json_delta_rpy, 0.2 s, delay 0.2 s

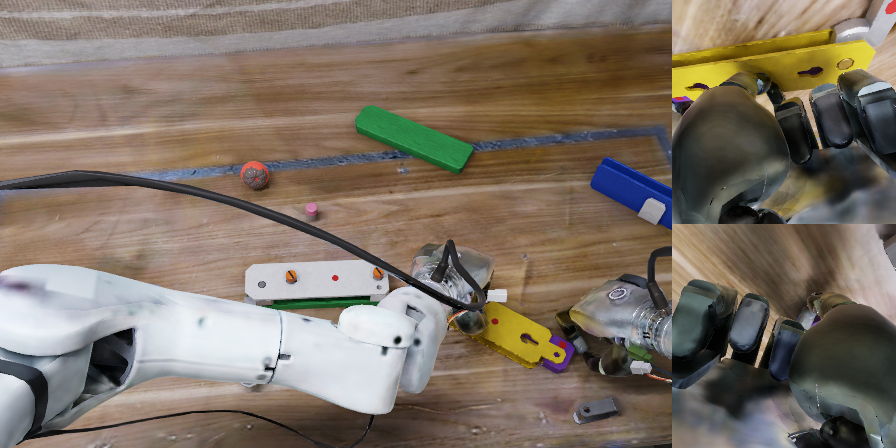R 384 -329 9, 1 1 -100, -99 -14 -1, 0, tips -3 -155 237, -5 -159 236, 5 -144 145, 30 -140 147, 46 -147 132. L 458 -218 24, -3 -26 -97, 98 -19 2, 0, tips -39 160 225, -40 168 225, -22 150 141, 1 149 140, 15 160 128. Camera 29 42 881, 57 -9 -82, -15 -99 0

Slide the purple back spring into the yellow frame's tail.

{"right": {"position": {"x": 1.1, "y": 1.1, "z": -0.3}}}
